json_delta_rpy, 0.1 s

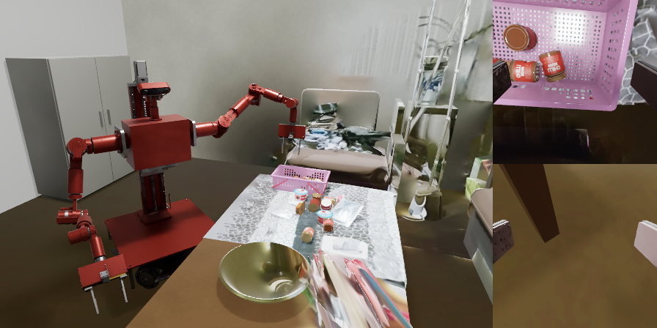R 611 -405 -67, 74 0 -67, -1 -100 0, 94. L 230 772 226, 7 -9 -99, -76 -65 1, 94. Base. Head 0 32. Camera 1690 -503 847, -79 51 -34, 54 84 0

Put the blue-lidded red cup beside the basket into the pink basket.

{"base": {"forward": 4.8, "left": -1.6, "turn_left": -0.4}}
